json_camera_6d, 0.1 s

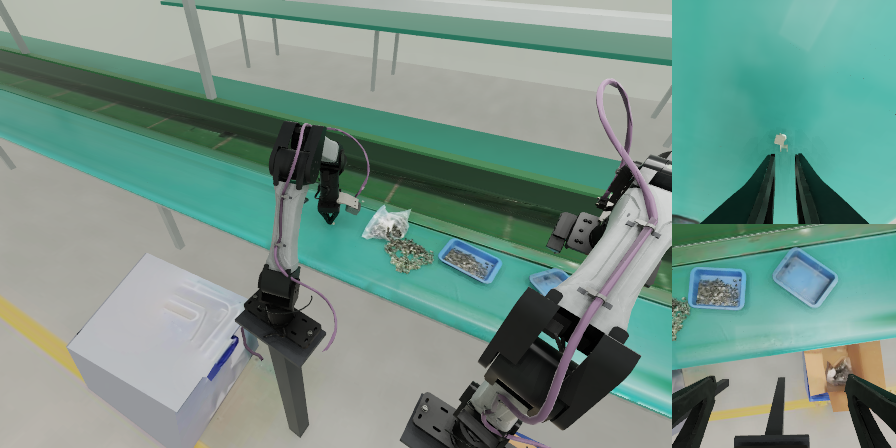R 439 61 579, 26 39 88, 81 41 -42, 90. L -20 -16 1088, 0 75 67, -9 66 -74, 14. Camera 736, 0 -75 -67
{"right": {"position": [0.439, 0.061, 0.579], "rotation": [0.522, -0.825, 0.216, 0.813, 0.406, -0.416], "gripper": 0.090}, "left": {"position": [-0.020, -0.016, 1.088], "rotation": [0.996, 0.065, -0.068, -0.094, 0.662, -0.744], "gripper": 0.014}}

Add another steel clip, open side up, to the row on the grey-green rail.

{"right": {"position": [0.439, 0.061, 0.579], "rotation": [0.522, -0.825, 0.215, 0.813, 0.406, -0.416], "gripper": 0.090}, "left": {"position": [-0.021, -0.009, 1.096], "rotation": [0.996, 0.067, -0.066, -0.093, 0.652, -0.753], "gripper": 0.013}}
